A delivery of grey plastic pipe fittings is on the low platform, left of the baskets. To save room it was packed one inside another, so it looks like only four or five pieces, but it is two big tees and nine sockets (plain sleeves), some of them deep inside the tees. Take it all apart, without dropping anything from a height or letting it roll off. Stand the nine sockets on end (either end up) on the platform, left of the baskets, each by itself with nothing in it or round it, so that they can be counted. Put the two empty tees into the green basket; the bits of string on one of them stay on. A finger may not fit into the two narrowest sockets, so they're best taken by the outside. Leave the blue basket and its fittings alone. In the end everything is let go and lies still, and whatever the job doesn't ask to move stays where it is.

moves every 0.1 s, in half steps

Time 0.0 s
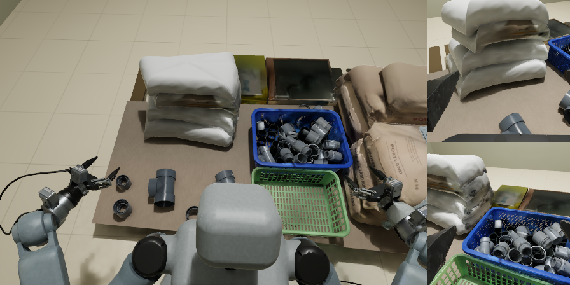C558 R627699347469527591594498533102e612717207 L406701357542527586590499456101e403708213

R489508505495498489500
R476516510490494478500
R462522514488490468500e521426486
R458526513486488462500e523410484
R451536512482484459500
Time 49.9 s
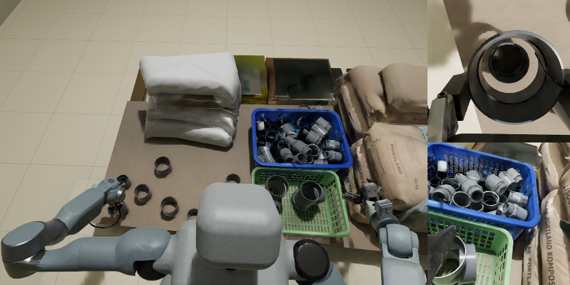C558 R644738353504551586596473511102e615694202 L380811349480598507531499595069e371681276

hold
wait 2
L503488522
L507474544
L517466582
L520464604
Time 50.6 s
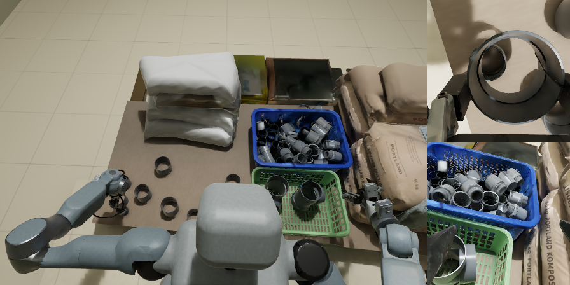C558 R644738353504551586596473511102e615694202 L382806359480598506531501595069e372686281

L524470622
L521474625
L518482623
L519488625
L518494623e539582589
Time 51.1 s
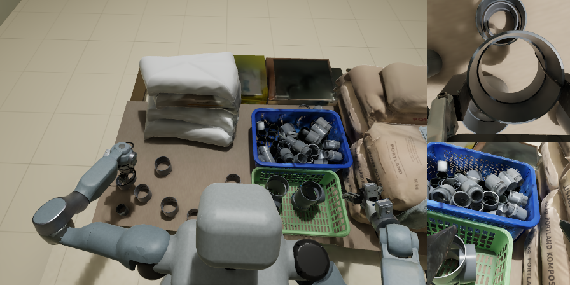C558 R644738353504551586596473511102e615694202 L389801389480598507532500595069e376700301

L518496623e549584589
L519524609
L515546601
L505574561
L496594526
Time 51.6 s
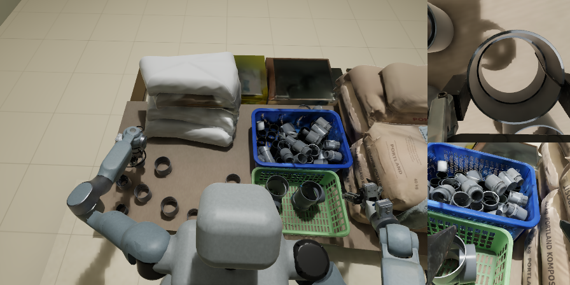C558 R644738353504551586596473511102e615694202 L395811413481598509531498595069e388716320

L489588499497498503490e531546515
L494570493e525542508
L499546496
L495534497
L498526499
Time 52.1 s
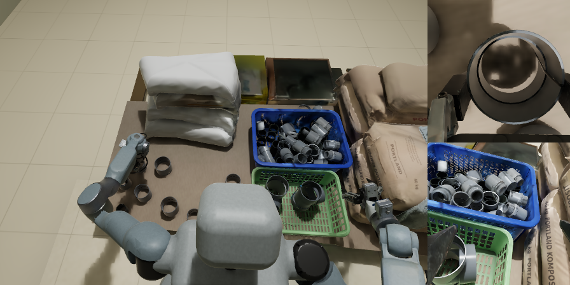C558 R644738353504551586596473511102e615694202 L394824413480598507531499595069e393723321

L497526497
L497518497498500500523
L497510497498500500523
L498504499499500502521
L500502498499500502507
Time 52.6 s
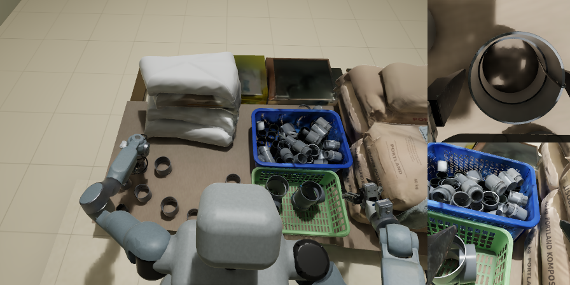C558 R644738353504551586596473511102e615694202 L394826412480598507530500595091e393724322

hold
hold
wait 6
L502478500
L504454499
L505422497501498498509
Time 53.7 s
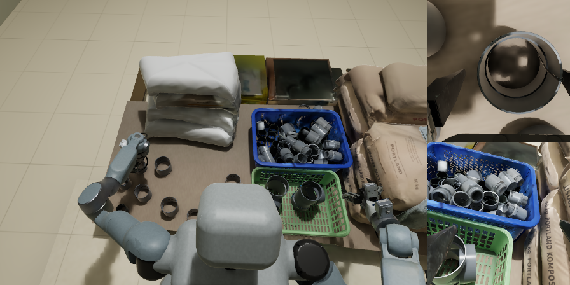C558 R644738353504551586596473511102e615694202 L393821411479598505530501595092e392722320

L506404492503498497509
L478424462504488499507
L456454433502478500500
L440474410500474500500e454476423
L443474413500476500500e458474422
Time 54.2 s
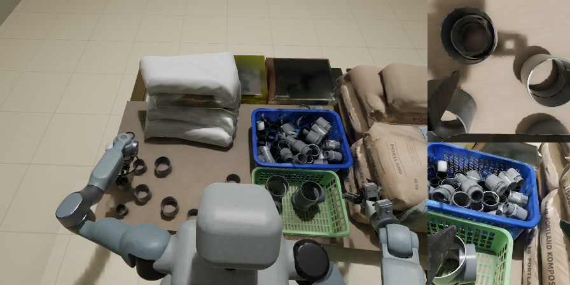C558 R644738353504551586596473511102e615694202 L383807397478598503513500599100e382714308

L455486429500482498500
L464496447500486500500
L481514472500492500500
L492524492
L500518498
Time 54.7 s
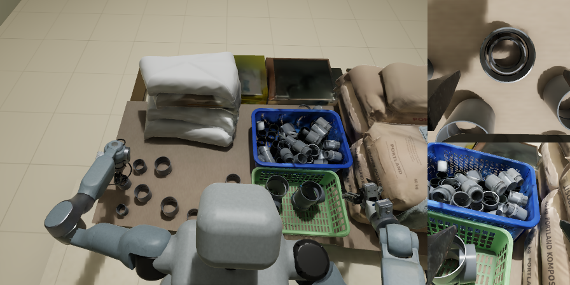C558 R644738353504551586596473511102e615694202 L376808388478598501505500600100e378710301

L500508498
hold
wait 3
L500528498
L498558499
L494570491
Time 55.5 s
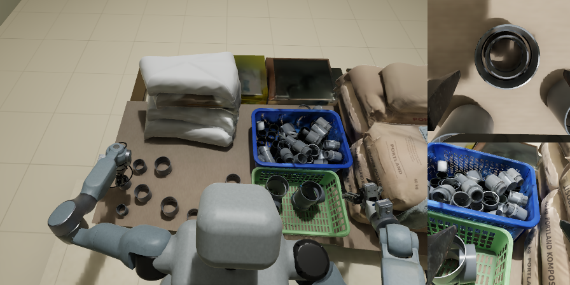C558 R644738353504551586596473511102e615694202 L376816388479598502505499600100e379713301

L486564493
L484552496e514538497
L486546495e515540494
L495526497501498498460
L494506500502500500460
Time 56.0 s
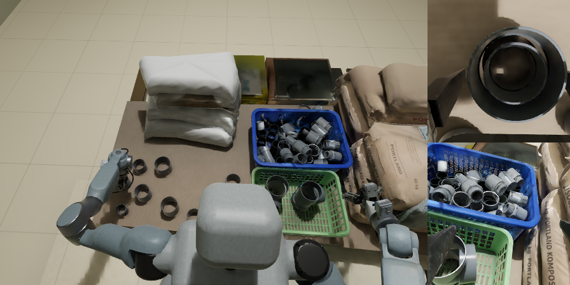C558 R644738353504551586596473511102e615694202 L374827387479598501505500600081e382720302

L496496501500500500460
L500498502500500500460
L500498502500500500460
L499498502500500500460
L499498502500500500460
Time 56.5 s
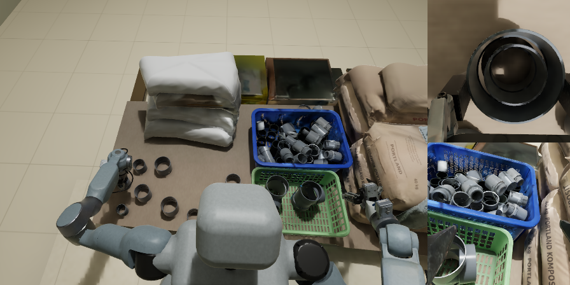C558 R644738353504551586596473511102e615694202 L374826387479598501505500600070e382720302

L499482502
L500466500
L500450502
L503442503
L503438503e490488486
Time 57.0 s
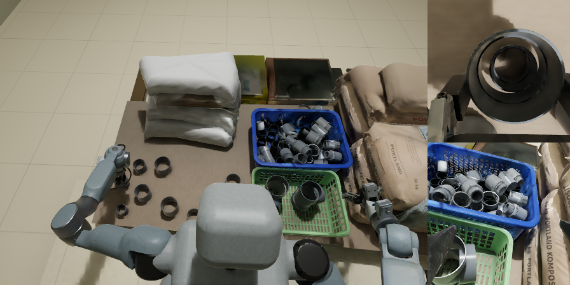C558 R644738353504551586596473511102e615694202 L374816387478598501505500600070e380716300

L503438503e492490485
L502464501
L500488502
hold
hold
L496500516500508500490
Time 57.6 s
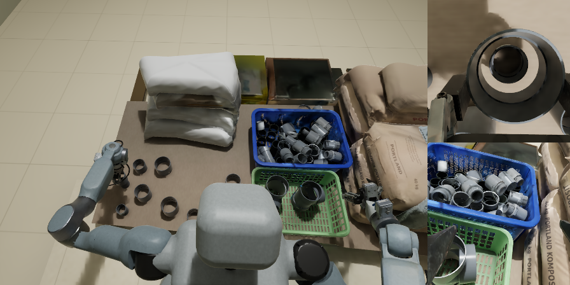C558 R644738353504551586596473511102e615694202 L374810388479598502506500600070e379716300

L490502533500514500490
L475502564500522500490
L466500585500528500490
L461508592502530500490
L459518591500530500490
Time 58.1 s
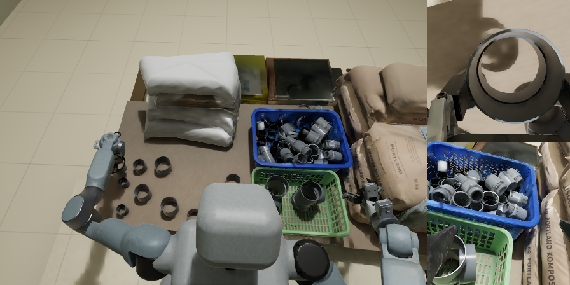C558 R644738353504551586596473511102e615694202 L368812407480598507532499595070e386721311

L468540562498520500490
L477552541500510500490
L483552513
L490540500
L493528498
